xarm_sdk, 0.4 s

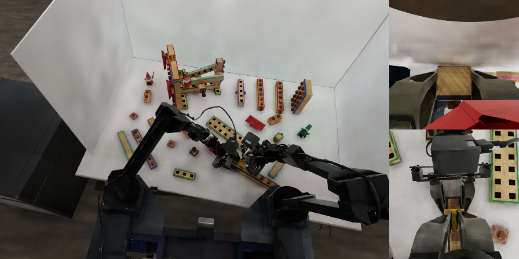R 186 -155 111, 25 45 -86, 84 -54 -3, 5. L 190 -143 13, -45 -74 -50, 87 -49 -6, 31. Camera -197 31 996, 50 3 -87, 7 -100 1
right.set_servo_cartesian([186.3, -155.4, 110.7, -177.8, -30.7, 56.4])
right.set_gripper_position(66)
left.set_servo_cartesian([189.9, -142.8, 13.2, -172.9, 59.6, 66.9])
left.set_gripper_position(394)

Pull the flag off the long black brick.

right.set_servo_cartesian([194.2, -164.2, 114.6, -177.7, -30.6, 57.1])
right.set_gripper_position(0)
left.set_servo_cartesian([191.5, -140.7, 13.3, -174.4, 59.3, 65.4])
left.set_gripper_position(694)
